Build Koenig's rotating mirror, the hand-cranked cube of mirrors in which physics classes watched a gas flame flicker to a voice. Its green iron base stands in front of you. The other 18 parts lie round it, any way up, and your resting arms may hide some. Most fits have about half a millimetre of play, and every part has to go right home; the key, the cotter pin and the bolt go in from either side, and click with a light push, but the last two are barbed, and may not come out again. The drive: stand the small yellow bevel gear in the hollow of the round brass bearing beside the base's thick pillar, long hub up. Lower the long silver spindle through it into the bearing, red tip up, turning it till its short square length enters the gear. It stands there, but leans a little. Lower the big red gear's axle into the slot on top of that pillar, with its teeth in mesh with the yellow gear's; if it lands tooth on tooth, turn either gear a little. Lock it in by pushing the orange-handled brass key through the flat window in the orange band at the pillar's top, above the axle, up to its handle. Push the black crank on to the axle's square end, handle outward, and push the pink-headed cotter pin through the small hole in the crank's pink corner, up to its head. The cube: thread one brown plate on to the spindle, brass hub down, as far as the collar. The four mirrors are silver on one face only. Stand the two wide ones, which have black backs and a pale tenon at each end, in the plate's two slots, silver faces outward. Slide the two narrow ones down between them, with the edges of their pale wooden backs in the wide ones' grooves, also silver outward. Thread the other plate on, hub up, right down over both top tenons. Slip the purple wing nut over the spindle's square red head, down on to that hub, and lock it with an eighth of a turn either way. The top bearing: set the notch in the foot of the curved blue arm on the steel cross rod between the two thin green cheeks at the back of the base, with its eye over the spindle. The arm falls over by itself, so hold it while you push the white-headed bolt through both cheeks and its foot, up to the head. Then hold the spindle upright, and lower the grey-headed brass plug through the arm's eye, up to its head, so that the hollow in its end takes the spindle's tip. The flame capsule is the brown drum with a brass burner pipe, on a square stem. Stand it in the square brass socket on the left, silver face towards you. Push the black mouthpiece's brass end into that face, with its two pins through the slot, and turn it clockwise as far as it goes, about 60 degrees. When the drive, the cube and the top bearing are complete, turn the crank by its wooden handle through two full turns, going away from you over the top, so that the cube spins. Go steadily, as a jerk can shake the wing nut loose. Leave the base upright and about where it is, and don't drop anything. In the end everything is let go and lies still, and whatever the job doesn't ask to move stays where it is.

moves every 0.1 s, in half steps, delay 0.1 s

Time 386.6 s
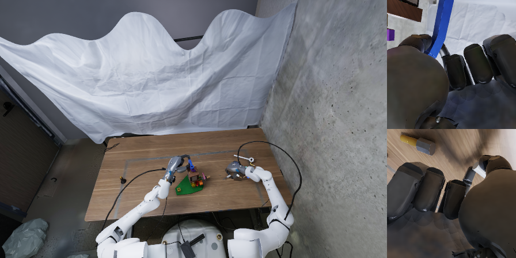C548 R560821418510599504543499410010e597740316 L486764416578548540470473591012e387755299

R451456535491508502492
R448464534491508502492
R441470535491508502492
R434476533488508502492
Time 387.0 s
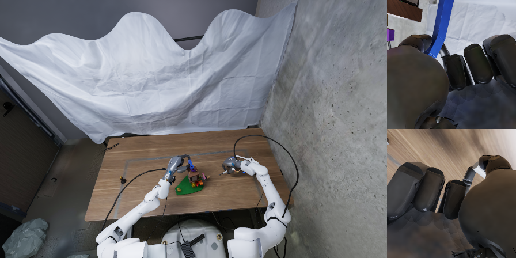C548 R553814423510599496537493407010e595741320 L486764416578548540470473591012e387755299

R423476532487508503492
R422476527486508501492
R422480522484506500492
R420482519484504500492
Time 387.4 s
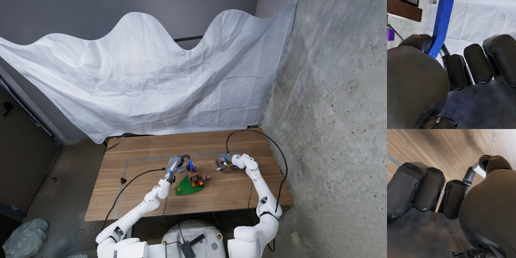C548 R539811428509598485531483406010e587742328 L486764416578548540470473591012e387755299

R420482513483504498492
R418484507480504498492
R417484503479502496492
R422488496482502497492
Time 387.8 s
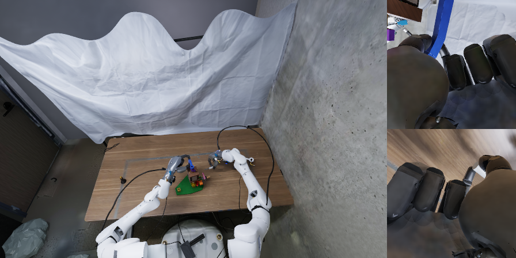C548 R525809429511595471527469409010e576742336 L486764416578548540470473591012e387755299

R432492493486500496492
R446498490489500496492
R458498493490500498492
R468500492493500498492e484488513
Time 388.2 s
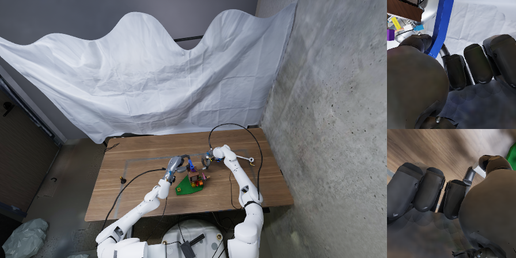C548 R513809427514591461525459412010e568740342 L486764416578548540470473591012e387755299

R475504492e494492508
R484506493
R485504494499500498492
R485504494
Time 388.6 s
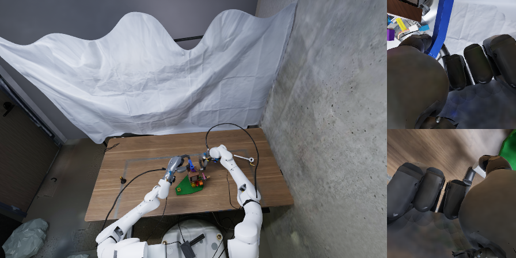C548 R508809426515590459525457413010e565739344 L486764416578548540470473591012e387755299

R487504493
R488504494
R487508490
R490508490
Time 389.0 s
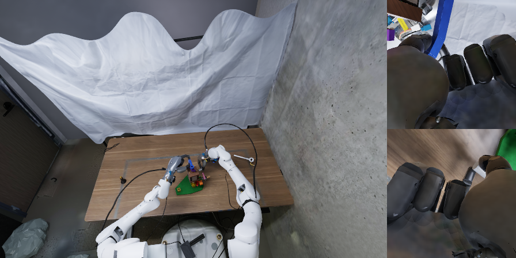C548 R506810425515590459524456413010e565740344 L486764416578548540470473591012e387755299

R495504494e503494503
Re501492504
hold
R500496503
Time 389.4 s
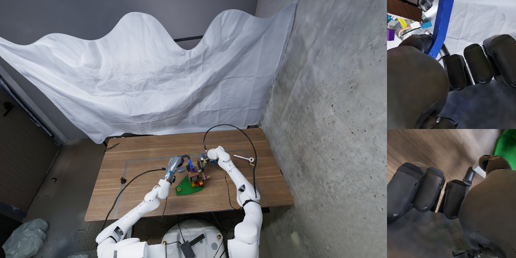C548 R505811424515589458524455414010e565740343 L486764416578548540470473591012e387755299

R500498503
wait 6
R497498500
R495498497
R489498493
R488500492500498500492
R490504490
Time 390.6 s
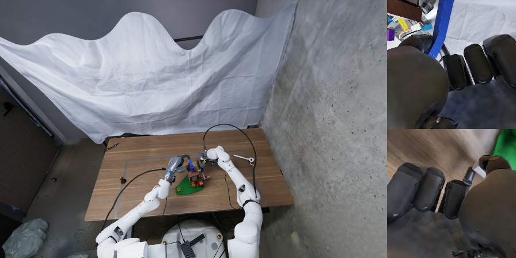C548 R504810424515590459525457413010e565740343 L486764416578548540470473591012e387755299

R489504493
R489504493
R492502494
R492502494
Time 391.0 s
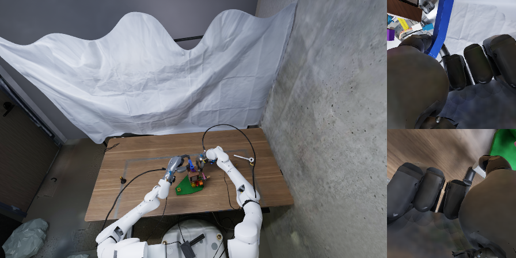C548 R503810424515590459525457413010e565740343 L486764416578548540470473591012e387755299

R492502494
R488504492e503494503
R484502490e500494503
R480500491
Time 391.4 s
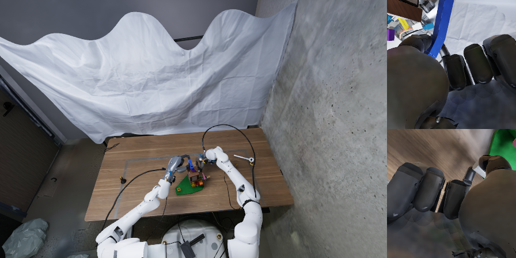C548 R502811423515590459524456414010e565740343 L486764416578548540470473591012e387755299

R478500492
R482500494
R482500494
R478500492
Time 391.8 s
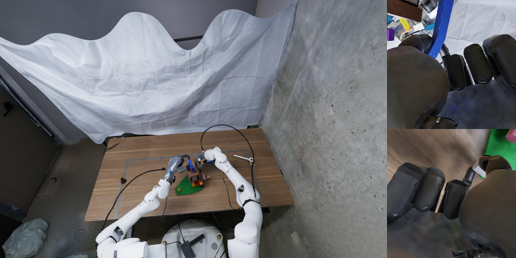C548 R500811422516590459524456414010e565740343 L486764416578548540470473591012e387755299

R500500500500500500492
R500500500
R504500502
hold
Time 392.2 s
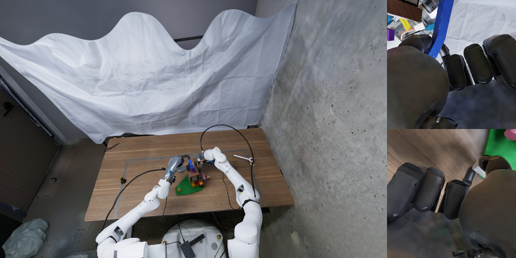C548 R500811422516590459524456413010e564740344 L486764416578548540470473591012e387755299

hold
R496500498
R495500497
R492500496
R488500494
R484500493
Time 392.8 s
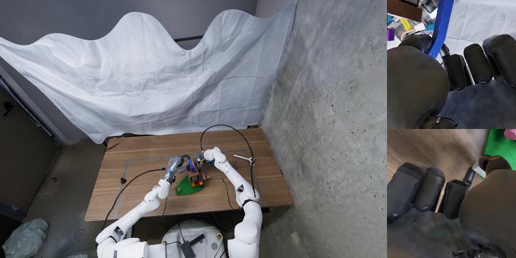C548 R499811422516590459524456413010e564740344 L486764416578548540470473591012e387755299

R482500494
R482500494
R484500493501500502493
R484500493
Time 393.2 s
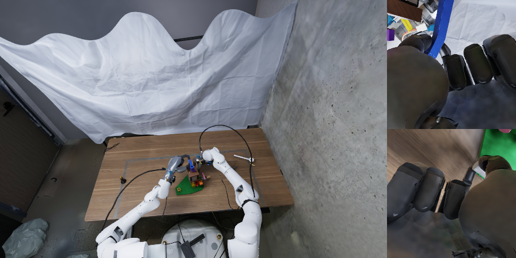C548 R497811421516590459524456413010e563741344 L486764416578548540470473591012e387755299

R482500494
R482500494
R478500492
R478500492501500502493
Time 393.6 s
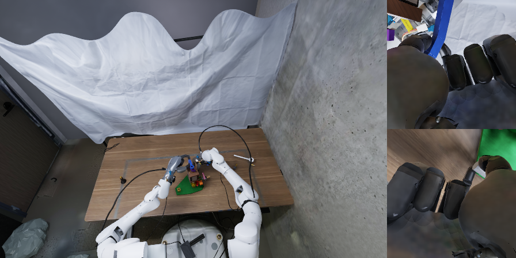C548 R496811421516590459523456413010e563741343 L486764416578548540470473591012e387755299

R481500492e506496501
R485500494e506496501
R493500498
R495500497
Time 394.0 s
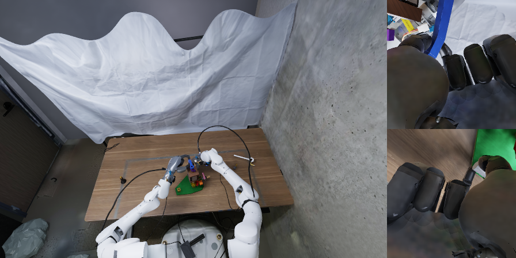C548 R494811420515590459523457413010e564741343 L486764416578548540470473591012e387755299

R495500497
R495500497
R495500497
R495500497
R495500497
R496500498
R496500498
R496500498
R496500498
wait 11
R500500500
hold
hold
hold
R492500496
R489500496
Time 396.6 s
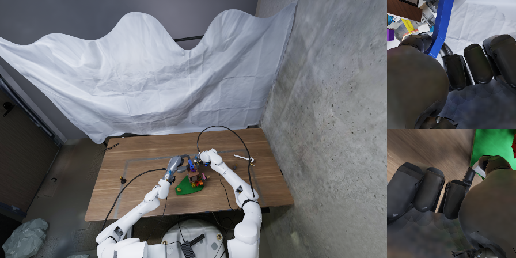C548 R493811420515590459523457413010e563741343 L486764416578548540470473591012e387755299

R489500496
R489500496
R492500496
R492500496
R492500496
R492500496
R492500496
R490500498
R490500498
R492500496
R492500496
R492500496
R500500500500500500493
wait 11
R500500500500500500516 L500504500500500500514
R500500500500500500516 L500504500500500500514
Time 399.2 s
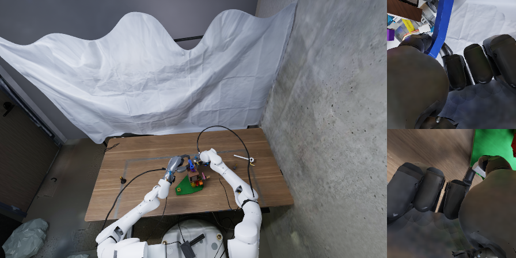C548 R493811420515590459522457413010e563741343 L486764416578548540470473591012e387755299

R500500500500500500512 L500504500500500500512
R505500503 L502492499
R505500503 L502490499
R504500502 L502488499
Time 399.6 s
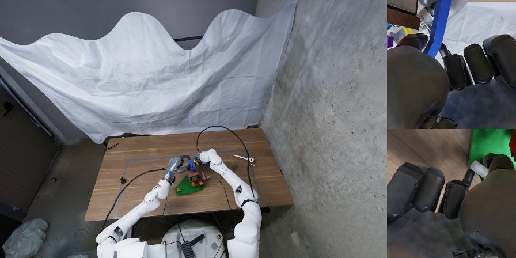C548 R492811420515590459523456413021e563741343 L486766416578549539470473592022e387755298

R505500503 L503488500
R505500503 L503488500
R505500503 L503488500
R505502503 L503488500
R505502503 L501488502
R504500502 L501490502
R504500502 L500492500
R504500502 L500492500
R504500502 L500492500
R504500502 L500492500
R504500502 L500492500
L500494500
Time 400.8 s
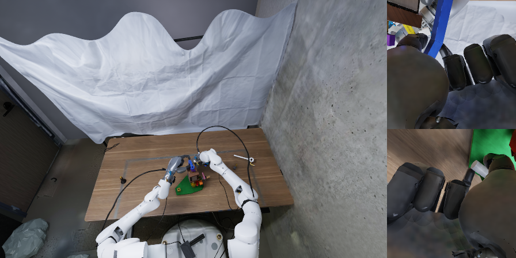C548 R492810420515590459523457413021e563741343 L486765416578548539470473592022e387755298

hold
hold
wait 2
R500496503 L494496499
R498492504 L489494496
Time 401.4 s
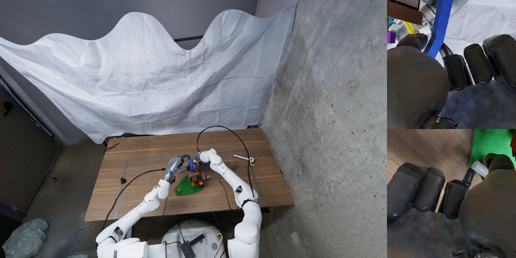C548 R493810420515590459522457413021e563741344 L486764416578548540470473591022e387755298

R494474512 L470484486
R492460519 L457476478
R488440530 L457474478
R487432534 L466480481
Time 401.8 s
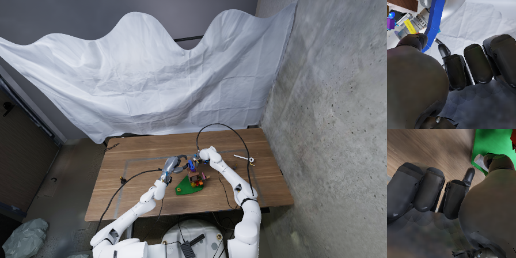C548 R492806422516590459522456413021e562738345 L480760413578548540470473591022e382752295

R488452523 L483490488
R488452523 L493498495
R490444523e489454524
R490452523e495456522
